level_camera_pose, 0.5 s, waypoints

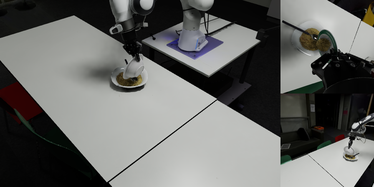R -16 721 1134, 29 93 -23, 74 -37 -57, 13. Camera 909, 0 65 76, 100 0 0
R496680534529593477574463443013

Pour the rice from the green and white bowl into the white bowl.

R488679538550578462562437453000
